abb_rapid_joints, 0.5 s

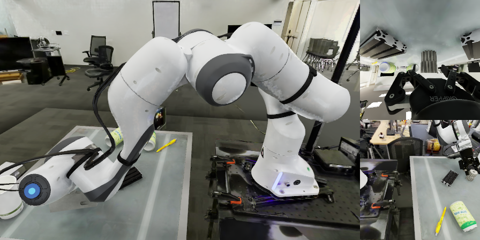R joints 32 58 -16 -83 -49 119 128, 698 52 48, 22 -79 -57, 96 27 0, 83. Camera 287 593 573, 9 -88 -47, -99 -11 1
MoveAbsJ [32.3,57.5,-16.1,-83.2,-49.1,118.9,128.2], vmax, fine, tool0;
g_MoveTo 82.7;

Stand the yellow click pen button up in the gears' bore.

MoveAbsJ [33.1,56.1,-15.7,-84.2,-48.7,118.0,128.1], vmax, fine, tool0;
g_MoveTo 82.1;
